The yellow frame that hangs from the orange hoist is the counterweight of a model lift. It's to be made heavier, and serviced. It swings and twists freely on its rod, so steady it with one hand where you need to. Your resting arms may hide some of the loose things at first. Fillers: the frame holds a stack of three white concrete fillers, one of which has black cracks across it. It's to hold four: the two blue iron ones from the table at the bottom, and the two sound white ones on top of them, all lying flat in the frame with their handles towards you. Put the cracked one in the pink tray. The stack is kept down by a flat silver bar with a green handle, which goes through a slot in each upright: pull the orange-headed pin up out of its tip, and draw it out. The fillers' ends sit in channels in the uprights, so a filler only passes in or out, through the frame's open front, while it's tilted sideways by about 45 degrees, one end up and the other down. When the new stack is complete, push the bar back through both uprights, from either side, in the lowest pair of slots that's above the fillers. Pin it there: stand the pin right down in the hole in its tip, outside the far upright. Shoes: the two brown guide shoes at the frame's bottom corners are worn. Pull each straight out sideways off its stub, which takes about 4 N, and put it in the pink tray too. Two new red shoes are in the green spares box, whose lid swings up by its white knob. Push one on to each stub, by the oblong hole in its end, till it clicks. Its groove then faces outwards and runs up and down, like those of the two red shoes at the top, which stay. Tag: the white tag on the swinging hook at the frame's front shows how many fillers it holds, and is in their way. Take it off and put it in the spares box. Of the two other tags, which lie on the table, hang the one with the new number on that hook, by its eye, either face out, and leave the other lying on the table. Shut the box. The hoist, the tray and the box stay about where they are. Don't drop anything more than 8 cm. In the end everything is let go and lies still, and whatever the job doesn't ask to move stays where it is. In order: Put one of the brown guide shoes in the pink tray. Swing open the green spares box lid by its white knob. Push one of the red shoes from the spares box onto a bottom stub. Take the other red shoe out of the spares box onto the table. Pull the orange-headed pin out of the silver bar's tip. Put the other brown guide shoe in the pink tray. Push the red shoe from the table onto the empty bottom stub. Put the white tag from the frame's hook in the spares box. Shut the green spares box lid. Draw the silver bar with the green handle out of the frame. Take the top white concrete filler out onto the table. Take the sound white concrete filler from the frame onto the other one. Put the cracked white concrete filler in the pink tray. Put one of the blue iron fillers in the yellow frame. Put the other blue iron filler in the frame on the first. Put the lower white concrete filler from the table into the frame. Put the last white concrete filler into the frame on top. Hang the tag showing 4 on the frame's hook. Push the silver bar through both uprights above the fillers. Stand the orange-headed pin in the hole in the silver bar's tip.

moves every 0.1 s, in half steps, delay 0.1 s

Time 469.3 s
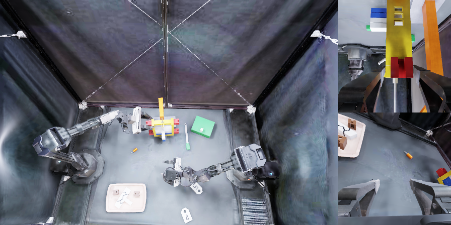C563 R490793302418553521503541409059 L478762364577564507491500600042

R534522412510432465500
R540520407504434461500
R544518406501434460500
R544508406500434462500
R544504406498434464500
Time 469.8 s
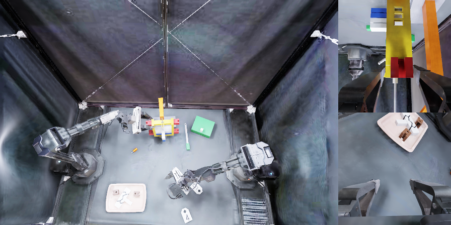C563 R500798281437576483562536430059 L478762364577564507491500600042

R546502406500434466500
R548500406503432470500
R552502410511430471500
R555506415517430472500
R555508419523430473500
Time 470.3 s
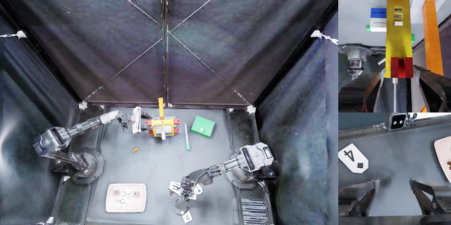C563 R511798262471589464595521475059 L478762364577564507491500600042

R558508423527430473500
R556504427529432475500
R556502429532434476500
R550500440528446481500
R543502451524458483500
